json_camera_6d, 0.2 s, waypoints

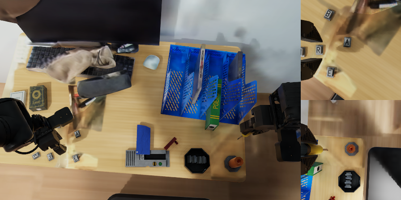R 317 96 849, 0 34 94, -100 0 0, 22. L -339 165 1002, 0 33 94, 51 81 -29, 35. Camera 1071, 0 -34 -94
{"right": {"position": [0.317, 0.096, 0.849], "rotation": [0.004, 0.941, -0.337, -1.000, 0.005, 0.000], "gripper": 0.022}, "left": {"position": [-0.339, 0.165, 1.002], "rotation": [0.863, -0.478, 0.166, 0.506, 0.813, -0.289], "gripper": 0.035}}

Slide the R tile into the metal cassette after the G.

{"right": {"position": [0.318, 0.096, 0.850], "rotation": [0.005, 0.941, -0.337, -1.000, 0.005, -0.001], "gripper": 0.000}, "left": {"position": [-0.338, 0.180, 1.040], "rotation": [0.864, -0.476, 0.166, 0.504, 0.814, -0.288], "gripper": 0.034}}
